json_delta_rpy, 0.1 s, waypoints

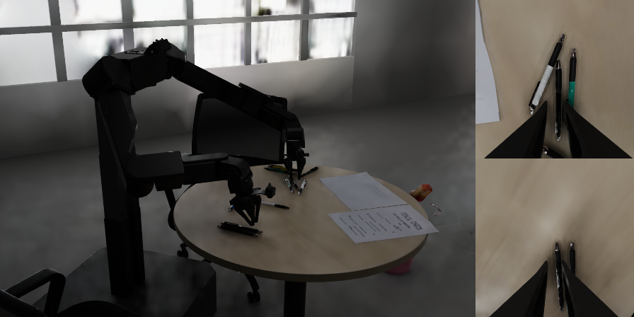R 518 -228 37, 31 -2 -95, -13 -99 -2, 22. L 547 192 29, 16 -30 -94, -88 -47 0, 27. Camera 993 -1665 797, -32 88 -34, 94 34 0

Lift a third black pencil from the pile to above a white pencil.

{"right": {"position": {"x": 2.1, "y": -8.5, "z": 18.0}, "rotation": {"roll": -0.4, "pitch": -1.4, "yaw": 0.1}, "grip": 0.42}, "left": {"position": {"x": -0.1, "y": 0.1, "z": -1.7}, "rotation": {"roll": 0.0, "pitch": 0.0, "yaw": -0.3}, "grip": 0.28}}
